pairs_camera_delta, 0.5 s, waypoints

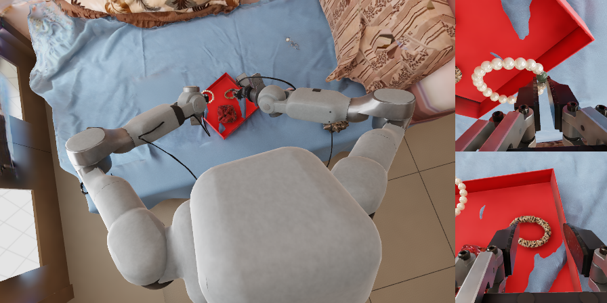R 40 -288 1111, -35 -35 87, 82 -56 11, 45. L -126 -255 1140, 0 -33 94, -100 0 0, 9. Camera 1137, 0 -19 -98

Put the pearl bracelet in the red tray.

R: position x=+107 y=-4 z=-35 rotation rx=+7.9 ry=-5.2 rz=+2.4 grip=+55 | L: position x=+13 y=+28 z=+45 rotation rx=-0.3 ry=+0.0 rz=+0.4 grip=-9
